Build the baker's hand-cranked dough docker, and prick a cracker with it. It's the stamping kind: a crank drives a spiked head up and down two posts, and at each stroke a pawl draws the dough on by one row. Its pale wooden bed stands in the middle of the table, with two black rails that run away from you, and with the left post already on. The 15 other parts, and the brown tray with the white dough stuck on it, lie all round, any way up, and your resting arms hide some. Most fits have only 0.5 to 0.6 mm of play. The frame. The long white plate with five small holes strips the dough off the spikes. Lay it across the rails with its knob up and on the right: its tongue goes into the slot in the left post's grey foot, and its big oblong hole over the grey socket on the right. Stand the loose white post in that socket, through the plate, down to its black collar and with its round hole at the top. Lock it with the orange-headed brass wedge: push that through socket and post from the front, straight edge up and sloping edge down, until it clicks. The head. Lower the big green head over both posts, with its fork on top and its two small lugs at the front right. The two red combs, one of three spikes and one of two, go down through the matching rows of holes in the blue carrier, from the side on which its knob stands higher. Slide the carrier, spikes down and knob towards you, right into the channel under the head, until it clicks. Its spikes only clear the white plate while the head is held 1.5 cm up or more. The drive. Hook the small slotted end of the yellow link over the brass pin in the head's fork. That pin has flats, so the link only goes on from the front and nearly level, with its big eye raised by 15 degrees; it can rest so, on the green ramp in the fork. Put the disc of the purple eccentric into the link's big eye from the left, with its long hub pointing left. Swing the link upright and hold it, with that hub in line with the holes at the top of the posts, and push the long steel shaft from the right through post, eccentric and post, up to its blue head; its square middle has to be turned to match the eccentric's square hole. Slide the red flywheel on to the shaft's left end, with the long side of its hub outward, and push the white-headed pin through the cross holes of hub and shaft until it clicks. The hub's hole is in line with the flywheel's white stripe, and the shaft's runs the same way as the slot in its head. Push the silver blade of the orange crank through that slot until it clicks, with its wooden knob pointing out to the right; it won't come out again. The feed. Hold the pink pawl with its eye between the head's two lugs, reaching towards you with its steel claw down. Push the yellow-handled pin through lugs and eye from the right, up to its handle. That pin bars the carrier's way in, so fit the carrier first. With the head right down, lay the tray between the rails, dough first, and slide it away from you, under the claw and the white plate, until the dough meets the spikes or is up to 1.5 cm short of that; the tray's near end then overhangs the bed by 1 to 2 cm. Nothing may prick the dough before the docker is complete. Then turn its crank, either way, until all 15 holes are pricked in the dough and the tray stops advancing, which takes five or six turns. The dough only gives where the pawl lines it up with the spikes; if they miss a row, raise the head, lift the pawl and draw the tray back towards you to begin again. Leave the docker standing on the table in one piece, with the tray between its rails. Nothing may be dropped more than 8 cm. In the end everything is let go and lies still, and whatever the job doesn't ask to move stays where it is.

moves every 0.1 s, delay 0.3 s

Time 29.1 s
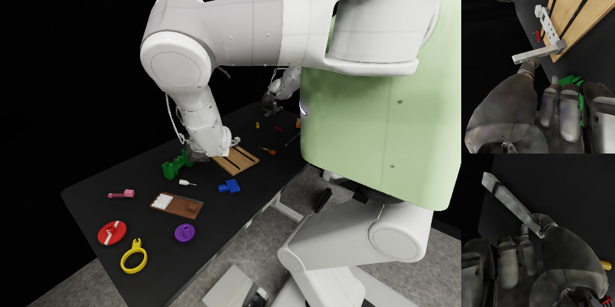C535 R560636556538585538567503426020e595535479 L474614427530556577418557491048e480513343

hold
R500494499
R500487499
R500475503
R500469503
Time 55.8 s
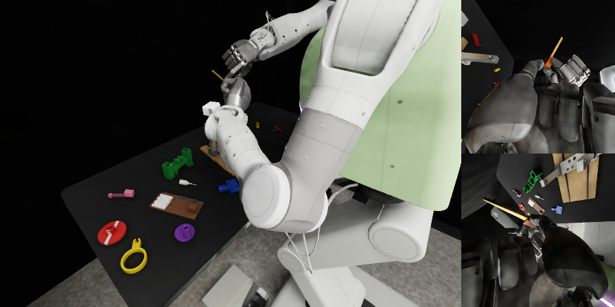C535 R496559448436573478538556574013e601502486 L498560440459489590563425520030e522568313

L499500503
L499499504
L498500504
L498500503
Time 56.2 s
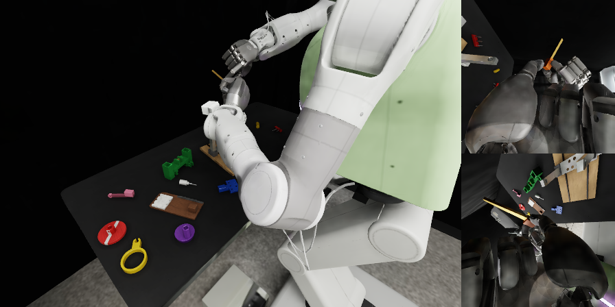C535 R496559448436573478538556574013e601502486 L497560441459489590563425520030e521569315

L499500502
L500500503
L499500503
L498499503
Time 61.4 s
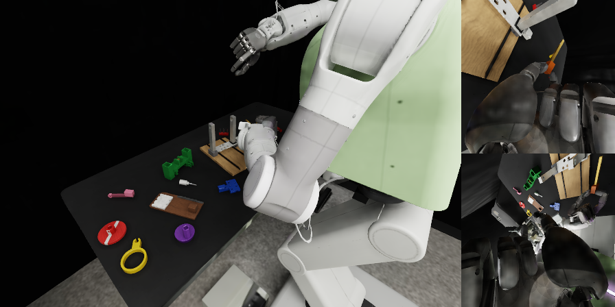C535 R503550451436573478538556574027e610498488 L527610450464532588582467546012e522571322

L499507498497499502491e499500500
L494523492489497505491e499499500
L487539484480494508491e498499500
L485544477476492509491e498499500
L487539474478493507491e498499499
L492525481486496504491e498499500
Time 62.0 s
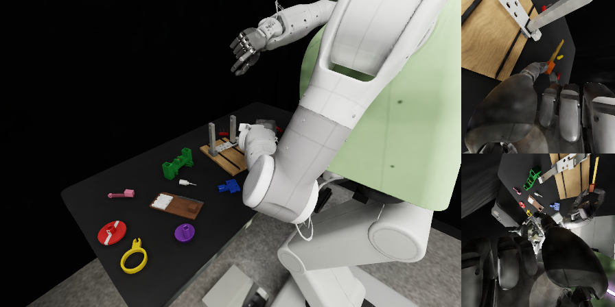C535 R503550451436573478538556574027e610498488 L525617447459541582582477552012e521571322

L497509493495498502491e499500500
hold
hold
hold
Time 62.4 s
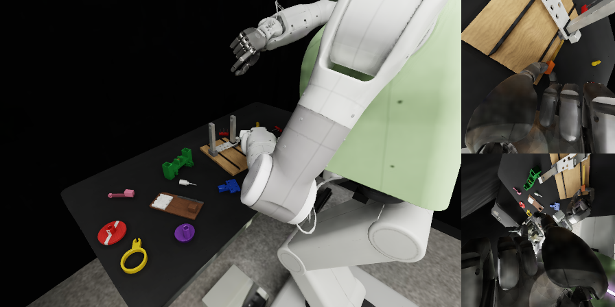C535 R503550451436573478538556574027e610498488 L521631439449556565578499562012e520570322

hold
R499508501498502498500e498501500
R499530502494507493500e492506500
R501557503490513487500e486511499
R506578506489519483500e481516498
R514590508490522481500e480519497
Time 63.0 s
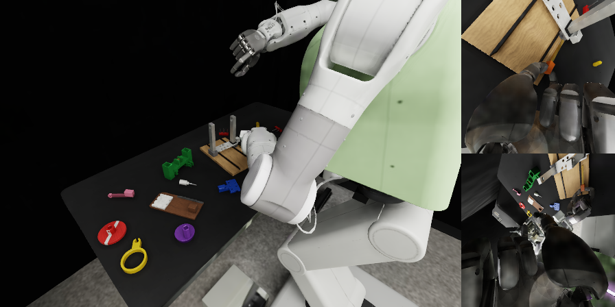C535 R503554452437575478542556571027e609499488 L521631438448556565578500563012e520570322

R523592511493522480500e479520496
R528584513497520482500e482519495
R527565512500516486500e486516496
R518539507501509492500e492510497
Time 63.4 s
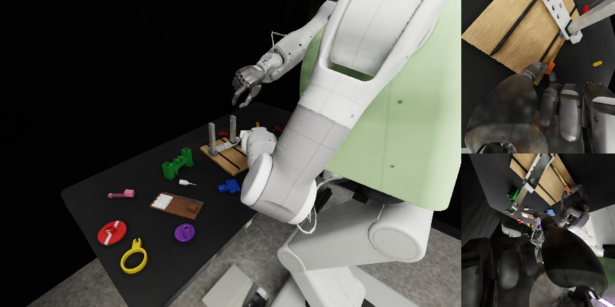C535 R507588456452586483574550545027e602505487 L521631438448556565578500563012e520570322

R506514501500503497500e496504499
R501502499
hold
hold
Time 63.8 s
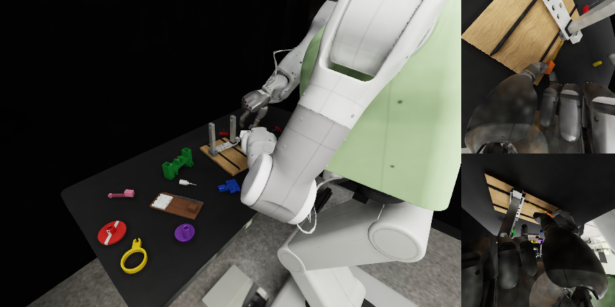C535 R516612460465593491589536528027e597511485 L521631438448556565578500563012e520570322

hold
L499501500
L499502501
L499502501
L499503501499501501492
L499503501
hold
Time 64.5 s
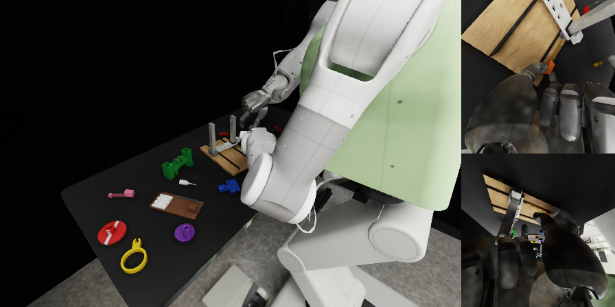C535 R517612460466593491589535528027e596511485 L520632439448556564578500563012e520570323

L499502501
L499503501
L499503501
L499503501
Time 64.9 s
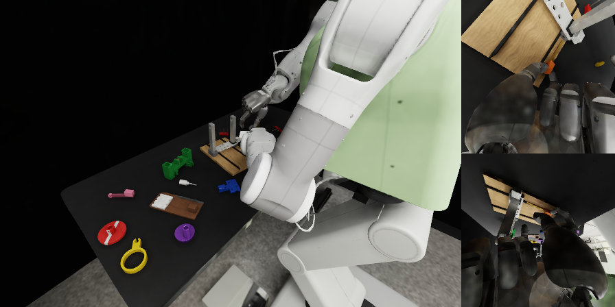C535 R517612460466594491589535528027e596511485 L520633439448556564578502562012e520571323

L499502501500500501492
hold
hold
hold
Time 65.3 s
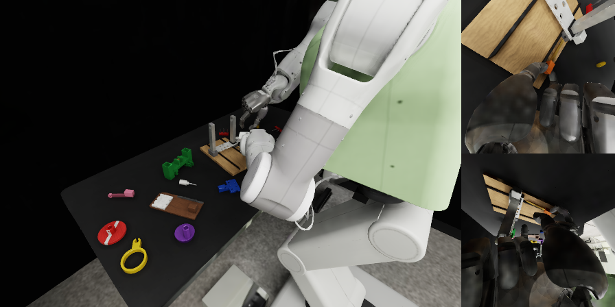C535 R517612460466594491589535528027e596511485 L519634439448556564578502562012e520571324

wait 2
L498501503
L496501505
L496500505
L498499502
L499499502
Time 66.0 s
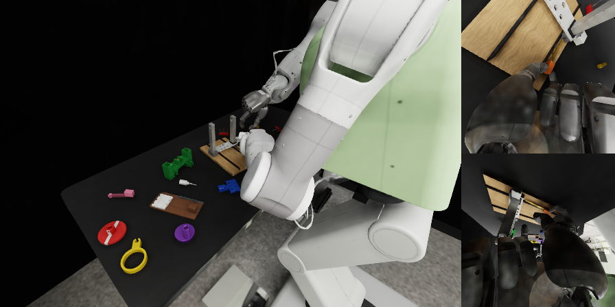C535 R517612460466593491589535528027e596511485 L519634440447556564578502562012e520571325

L497500503
L497501504
L497500503
L498500502
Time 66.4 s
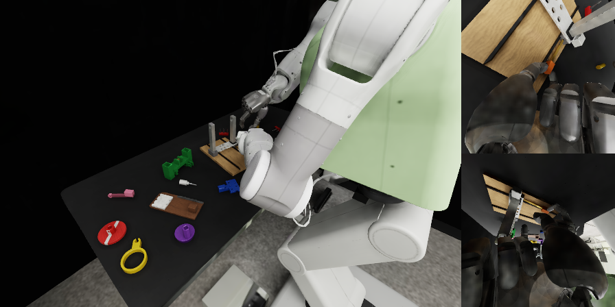C535 R517612460466594491589535528027e596511485 L518634441447556564578502562012e520571326

L499500502
L498500502
L498500502
L498500502
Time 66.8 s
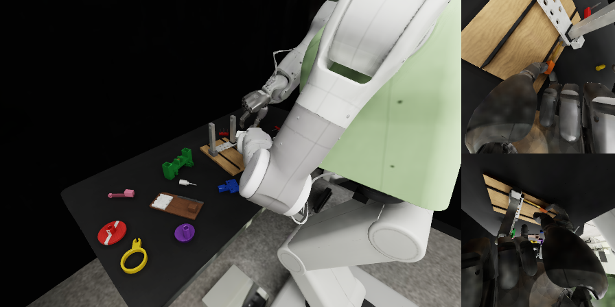C535 R517612460466594491589535528027e596511485 L517634443447556564578502562012e520571328

L498500503
L498500502
L498500502
L498500502
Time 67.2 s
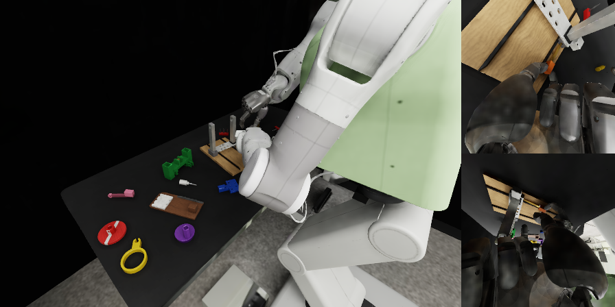C535 R517612460466594491589535528027e596511485 L516634443447556564578502562012e520571328

L498500502
L498500502
L498500502
L498500502
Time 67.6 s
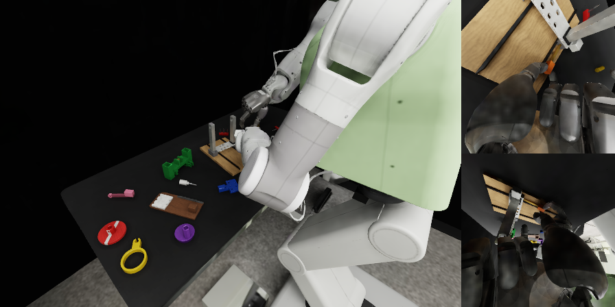C535 R517612460466594491589535528027e596511485 L515634444447556564578502562012e519571329

hold
hold
hold
hold
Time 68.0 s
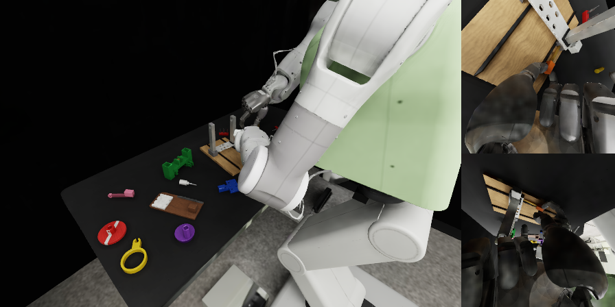C535 R517612460466594491589535528027e596511485 L515634445447556564578502562012e519571330

L500500500501500500514
L500500500501500500509
L500499500500500500509
L500498499500500500506
L502498497
L503500495
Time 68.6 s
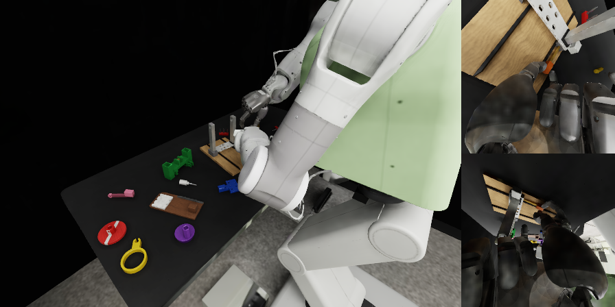C535 R517612460466594491589535528027e596511485 L515634445447555565578502562017e519571330

L504500494
L504500495
L503501496
L503500497500500500491
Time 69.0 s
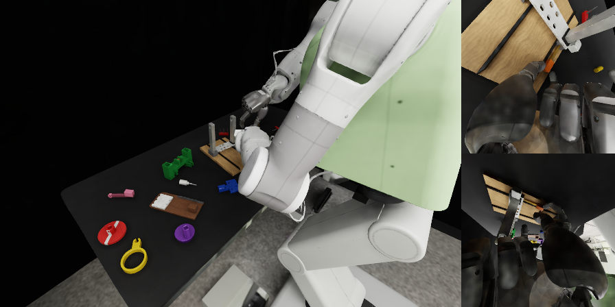C535 R517612460466594491589535528027e596511485 L515633444448555565578502562020e519571329

L503500497500500500491
L503501497
L503501498
L503501498
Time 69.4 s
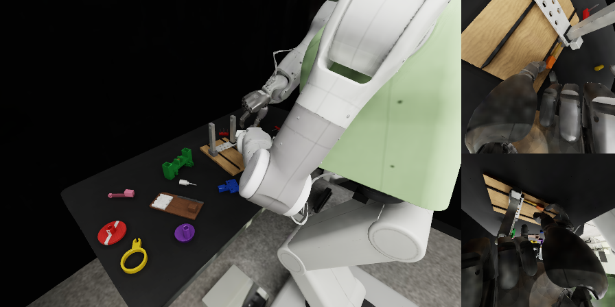C535 R517612460466594491589535528027e596511485 L517634442448556565578502562016e520571327

L502501498
L502500498
L502501500499500500487
L502502501498500500487
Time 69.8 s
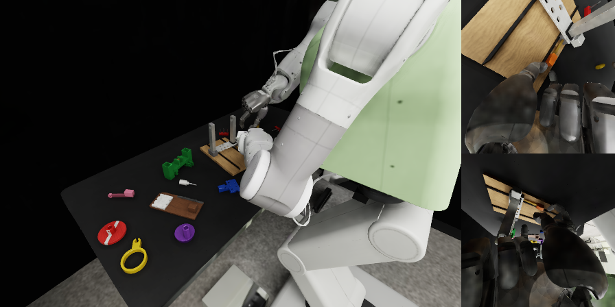C535 R517612460466594491589535528027e596511485 L518634441448556564578502562014e520571326

L502501502
L502502501499499500500
L502502501
L502502502e496499504
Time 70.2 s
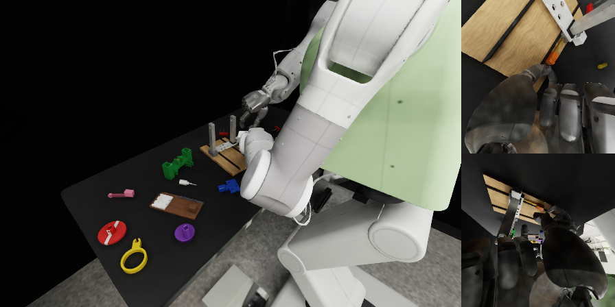C535 R517612460466594491589535528027e596511485 L519635441448557563578503562000e520571327

L502502502499500500500e495498504
L501502501
hold
hold
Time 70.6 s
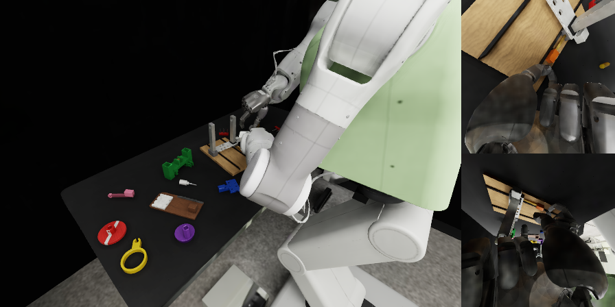C535 R517612460466594491589535528027e596511485 L519636442447558562578504563000e520571328

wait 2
L498499504
L495499507499499500500
L495499507
L495500506
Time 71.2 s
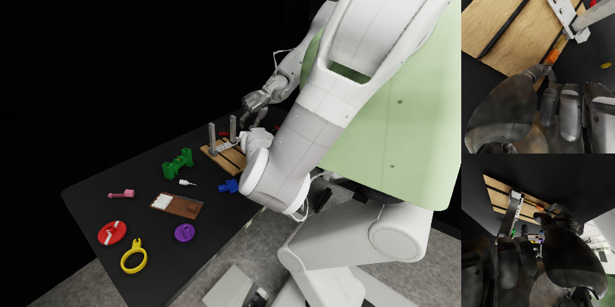C535 R517612460466594491589535528027e596511485 L519636442447558562578504563000e520571329

L495500506
L495500506
L498500503
L498500503
